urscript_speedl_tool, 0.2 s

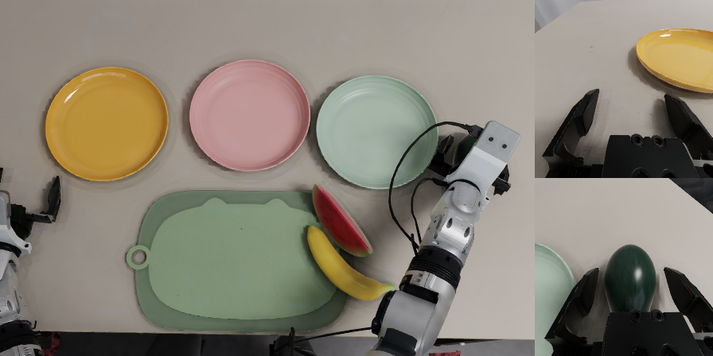R 332 910 323, 42 55 72, 86 1 -51, 82. L -378 916 281, 9 25 96, 99 12 -12, 82. Camera 932, 0 96 29, 100 0 0

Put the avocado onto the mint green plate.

speedl(in_tool([0.010, -0.001, 0.014, 0.00, 0.00, 0.00]), a=5) # right
rq_move(1) # right
speedl(in_tool([0.000, 0.000, 0.000, 0.00, 0.00, 0.00]), a=5) # left
rq_move(0) # left
